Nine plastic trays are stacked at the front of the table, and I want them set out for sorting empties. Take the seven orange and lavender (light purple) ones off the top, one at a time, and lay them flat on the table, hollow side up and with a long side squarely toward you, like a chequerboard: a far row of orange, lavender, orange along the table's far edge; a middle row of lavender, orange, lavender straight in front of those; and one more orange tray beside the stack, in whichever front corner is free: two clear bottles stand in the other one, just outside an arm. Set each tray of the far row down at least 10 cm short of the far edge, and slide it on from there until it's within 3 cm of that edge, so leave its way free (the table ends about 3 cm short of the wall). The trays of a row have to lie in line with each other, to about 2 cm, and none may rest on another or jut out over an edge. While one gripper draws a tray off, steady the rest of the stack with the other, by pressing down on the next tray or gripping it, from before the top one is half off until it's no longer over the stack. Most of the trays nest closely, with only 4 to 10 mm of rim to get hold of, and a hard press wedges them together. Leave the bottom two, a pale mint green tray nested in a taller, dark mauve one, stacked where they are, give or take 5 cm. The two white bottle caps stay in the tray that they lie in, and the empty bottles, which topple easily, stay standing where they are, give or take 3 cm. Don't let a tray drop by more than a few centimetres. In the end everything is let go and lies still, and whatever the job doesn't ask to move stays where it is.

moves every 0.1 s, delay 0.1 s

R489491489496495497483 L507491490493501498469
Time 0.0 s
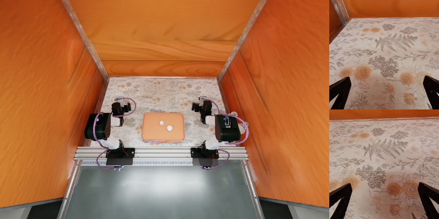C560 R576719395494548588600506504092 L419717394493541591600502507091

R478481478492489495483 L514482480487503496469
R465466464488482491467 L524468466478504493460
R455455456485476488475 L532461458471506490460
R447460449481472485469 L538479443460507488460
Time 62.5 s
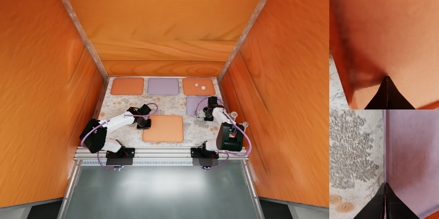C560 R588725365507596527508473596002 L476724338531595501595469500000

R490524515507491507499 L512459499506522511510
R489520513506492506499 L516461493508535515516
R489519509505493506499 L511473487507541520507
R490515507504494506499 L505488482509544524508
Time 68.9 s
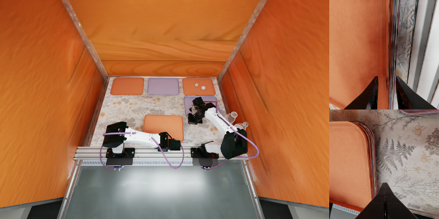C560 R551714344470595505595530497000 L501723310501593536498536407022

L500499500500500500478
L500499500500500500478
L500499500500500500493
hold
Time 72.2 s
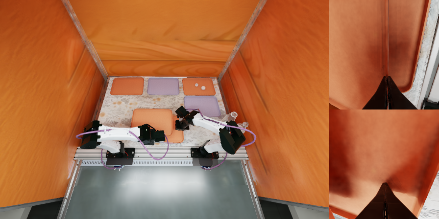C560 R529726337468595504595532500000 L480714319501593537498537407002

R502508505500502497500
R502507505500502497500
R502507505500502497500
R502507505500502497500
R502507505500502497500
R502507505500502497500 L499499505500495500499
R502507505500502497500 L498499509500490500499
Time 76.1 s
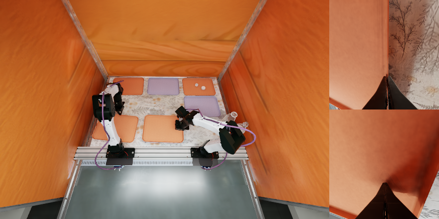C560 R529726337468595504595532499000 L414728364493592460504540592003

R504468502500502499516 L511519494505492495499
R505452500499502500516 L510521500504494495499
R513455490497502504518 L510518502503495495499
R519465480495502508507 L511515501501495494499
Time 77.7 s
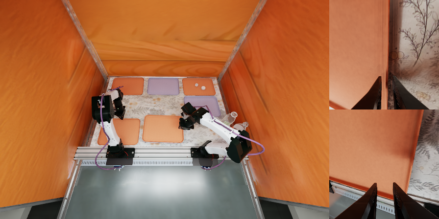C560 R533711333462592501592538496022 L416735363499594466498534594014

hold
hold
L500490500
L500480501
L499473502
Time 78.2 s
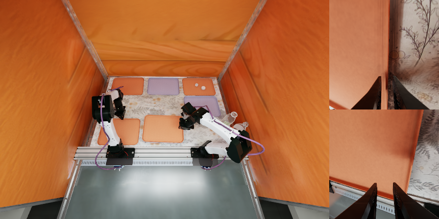C560 R533711333462592501592538496022 L416735363500594466498534594015

L499466502
L500472498
L500478496
L500482494
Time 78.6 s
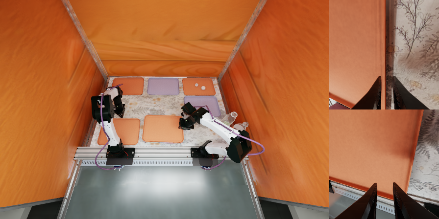C560 R533711333462592501592538496022 L416731365500594465498535594015

L500484496
L500484498
L500484498
L499486499
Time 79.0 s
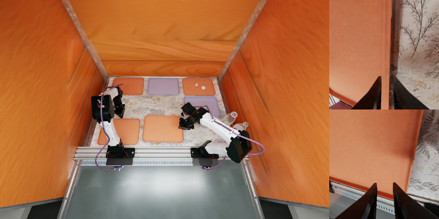C560 R533711333462592501592538496022 L416730364500593464499536593015

L499489499
L500494500
hold
hold
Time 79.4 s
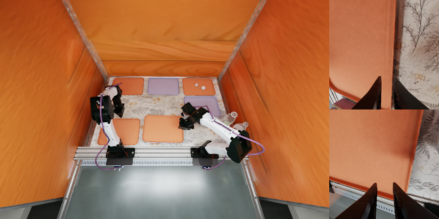C560 R533711333462592501592538496022 L416726364500594465499535594015

hold
hold
R507505503 L507495497504509500496
R514510505 L514488493508519499500
R522518508500501500500 L525480486514531497494
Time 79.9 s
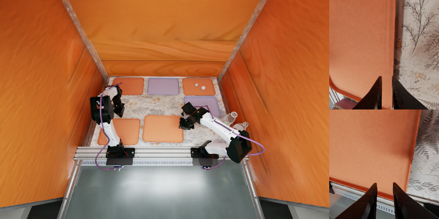C560 R534712334462593502592538494022 L417725363499594466503534594012

R525521508 L531478485518541497500
R516521508502497502500 L532485488520545494493
R505519508504495503500 L531493491519547492500
R495517507504494503500 L531502493518548489500
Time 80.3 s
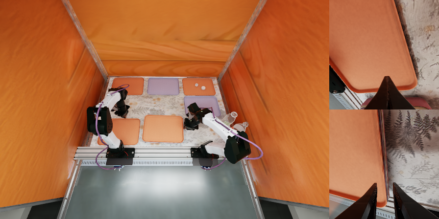C560 R543719335465594500593535489022 L429715354495599484546516587000

R491515507503496503500 L535507494517548485500
R490512507503497503500 L539508496517549482500
R490510506503497503500 L542507497517549481500
R491507505502498503500 L543506497517549480500
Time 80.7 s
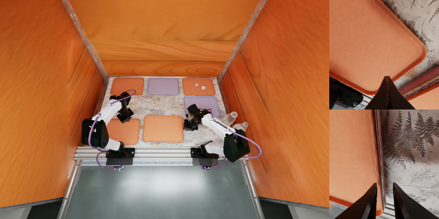C560 R543723336464593501593536491022 L439715347505600496582498557000

R492505504502498503500 L544505497518548480500
R493503503501498502500 L540505499516543481500
R493502502501498502500 L536504502515537483500
R493502501 L526504507512525487500
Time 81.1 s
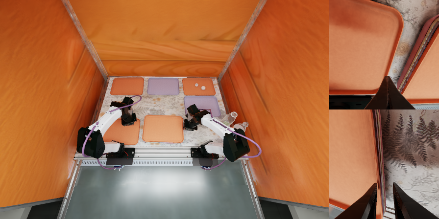C560 R543724337464593502593536491022 L450715341521598500596479516000

R493501501 L519504510510515491500
R494501501 L513503512508508494500
R496501500 L511503512507505495500
R498501500 L510503512506503495500
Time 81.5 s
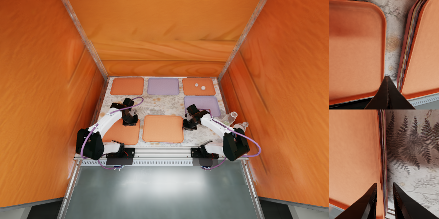C560 R541724337463593502592537493022 L452715341525597500597475505000

L509504512506502496500
L508503511505501496500
L506502510505501497500
L504501508504500498500
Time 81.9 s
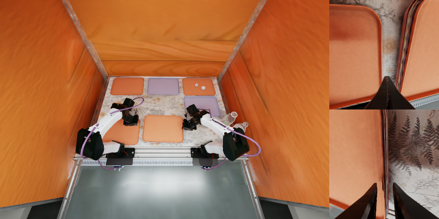C560 R541724337462593502592538493022 L454716342528596502596472503000

L503500506
L501500503
hold
hold
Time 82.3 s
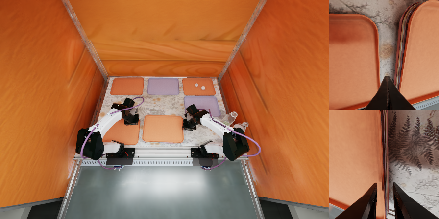C560 R541724337462593502592538493022 L455716344529595505596471501000

hold
hold
R500500499500500500478
R500500499500500500478
R500500499500500500493
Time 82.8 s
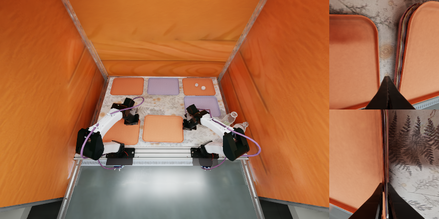C560 R540724337461592502592539494002 L455716344529595505596471501000

R503501500
R503501499
R503501499
R503501499
R502501500
R502501500
R502501499
R502501499
R502501500
hold
R501492500500501501499
R501484500500501503499
R500477500500500504499
R500471500501500505499
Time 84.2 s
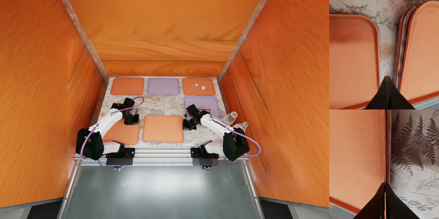C560 R541724337461592501592539493002 L455716344529595505596471501000

R512472508501500505499
R523475516502499505499
R536478522502498504499 L512504495
R540480524503495504499 L525507491
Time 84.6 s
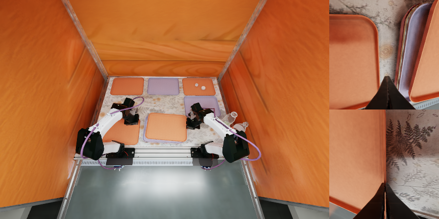C560 R549721339463593502592537488002 L455716344529595505596471502000

R536483522502492505499 L540513484
R529484518503490505499 L548515485
R512485511503490506499 L543521491502495501500
R500485506503491506499 L535526499502493501500
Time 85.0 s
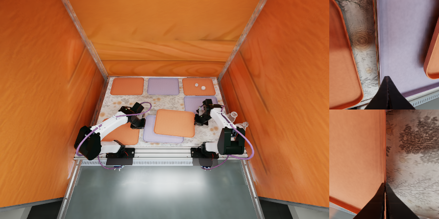C560 R564719345465594502593535487002 L470720334530595500595470495000

R493486504503493507499 L522528506503492501500
R493486505502495507499 L515526508504494500500
R493487507502496507499 L510519508505495500500
R493486507502497507499 L506513508505497500500
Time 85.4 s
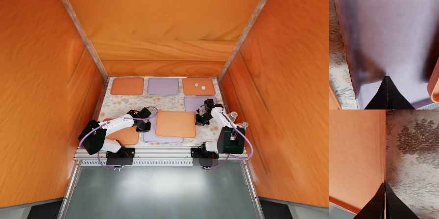C560 R564719344465594501593535492002 L475727333529596500596471501000

R492488506502499506499 L504509507505498500500
R493493502501499505499 L500509505503499502500
R495496500500500504499 L499509504503499502500
R497498500 L498509503503500503500
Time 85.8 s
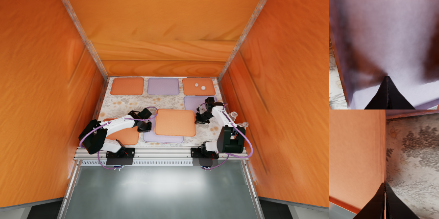C560 R563716346461592502592539494002 L477728334531595502595469502000

L498509503503500503500
L498509503503500503500
L497509503502500503500
L497509503502500503500
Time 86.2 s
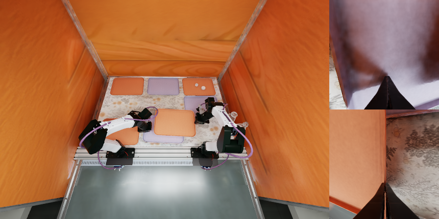C560 R562716346459591502591541494002 L477728334532595502595468502000

L497509503502500503500
R501500509 L497509503502500503500
R501500518 L497509503502500503500
R500500532 L497509503502500503500
R500500541500500499499 L497509503502500503500
R500500554 L497509503502500503500
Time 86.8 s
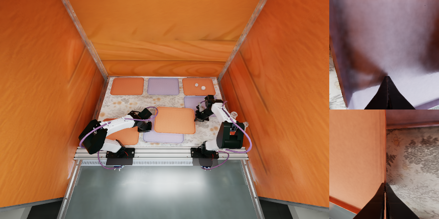C560 R562715354459591500591541493002 L477728334532595502595468502000

R499500562502499498499 L497509503502500503500
R499501567 L497509503502500503500
R498501568 L497509503502500503500
R497502567 L497509503502500503500
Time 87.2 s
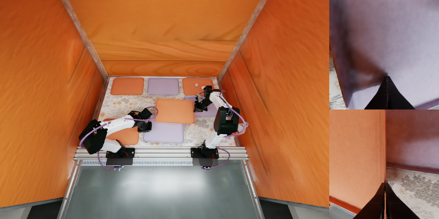C560 R563715374459591503591541494002 L477728334532595502595468502000

R495503564498499497499 L497509503502500503500
R481508551498499497499 L497509503502500503500
R468513539498499497499 L497509503502500503500
R456519517498500497499 L497509503502500503500
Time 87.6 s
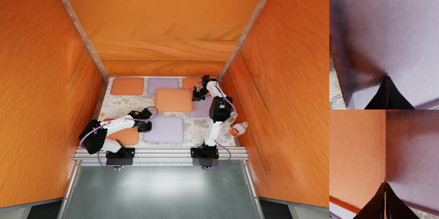C560 R561715398459591506591541497002 L477728334532595502595468502000

R451521508500501497499 L497509503502500503500
R455522504502502497499 L497509503502500503500
R459525506504503497499 L497509503502500503500
R473530505504504496499 L497509503502500503500
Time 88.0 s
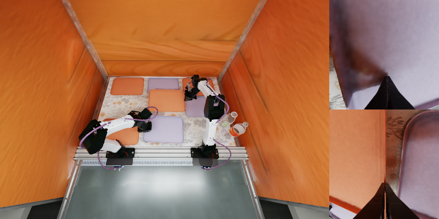C560 R546718399459591503591541500002 L477728334532595502595468502000

R483533504505505496499 L497509503502500503500
R493533501505505496499 L497509503502500503500
R498529500505504496499 L497509503502500503500
R498518499506503496499 L497509503502500503500
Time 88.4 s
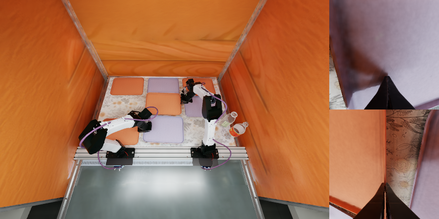C560 R541729395460592501592540497002 L477728334532595502595468502000

R497509498507502496499 L497509503502500503500
R496506499505501496499 L497509503502500503500
R496504503503501496499 L497509503502500503500
R497502506502501497499 L497509503502500503500
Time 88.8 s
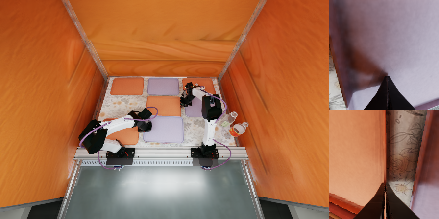C560 R541733393461592500592539495002 L477728334532595502595468502000

R498505506500501497499 L497509503502500503500
R497505506500501497499 L497509503502500503500
R498507503500501497499 L497509503502500503500
R499509499498501496499 L497509503502500503500
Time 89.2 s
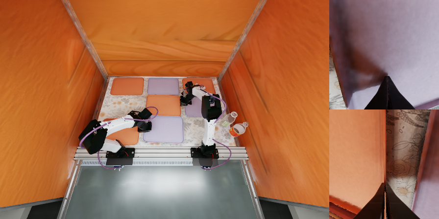C560 R540732395461592502592539496002 L477728334532595502595468502000

R499509498498501496499 L497509503502500503500
R499508498499501496499 L497509503502500503500
R499508499499501497499 L497509503502500503500
R499507499500501497499 L497509503502500503500
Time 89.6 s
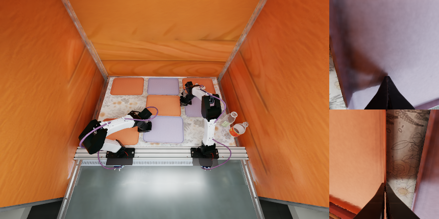C560 R540733395462592501592538495002 L477728334532595502595468502000

R500506500 L497509503502500503500
R500505500 L497509503502500503500
R502505501 L497509503502500503500
R502505500 L497509503502500503500
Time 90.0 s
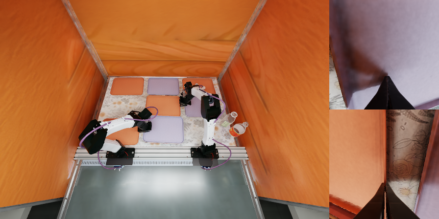C560 R539733394462593501592538494002 L477728334532595502595468502000

R503504500 L497509503502500503500
R503505500 L497509503502500503500
R502504500 L497508503502500503500
R502504500 L497509503502500503500
R502504500 L497509503502500503500
R502504500 L497509503502500503500
R502501500500499499514 L497509503502500503500
R502499500500499499513 L497509503502500503500
R503490499500500499510 L497509503502500503500
R502479499 L497509503502500503500
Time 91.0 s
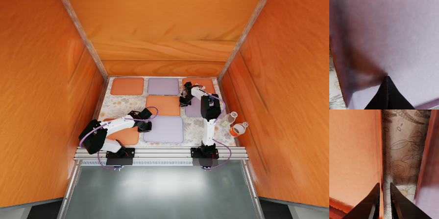C560 R540734394464593501593536494015 L477728334532595502595468502000

R504466486500499500495 L497509503502500503500
R507453475501499500495 L497509503502500503500
R511448452502499500493 L497496503502500503500
R514448432502499499500 L497484503502500503500
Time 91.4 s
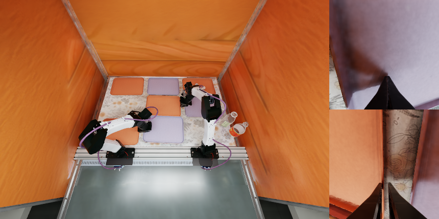C560 R542729390466594501594534494005 L477728334532595502595468502000

R514459420502499499495 L502472498503512508514
R513472420502498498500 L509460495505525512510
R513481423502499498500 L513461490507537516516
R513485428504500498500 L509473485507544522507
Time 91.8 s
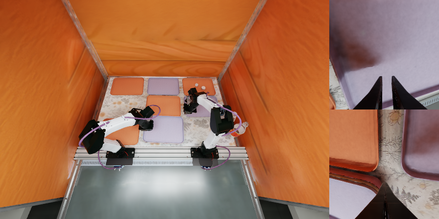C560 R547722363469595501595531497000 L483717334529596503594471484015

R511485441504500499500 L502489481509547526508
R509486451504501500500 L500495482512548526500
R506488471 L501497486516548523500
R504491482 L504497490519548520500
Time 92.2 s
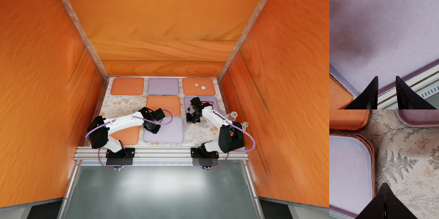C560 R550720347471595506596529499000 L488714325511599502579492439022

R502491491 L507498493521549518500
R501492492 L509497496522549517500
R501492492 L512497498522548516500
R500492492 L514496499523547516500
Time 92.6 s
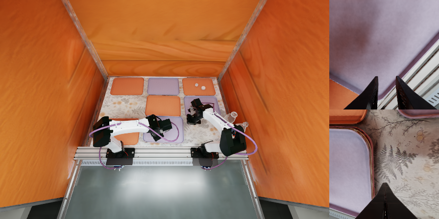C560 R550720346471596505596529498000 L492715319503599516541514410022

R500492493 L513495502521541514500
R500493495 L513494504519536511500
R500495498 L510494508514523507500
R499497500 L509494510510514504500
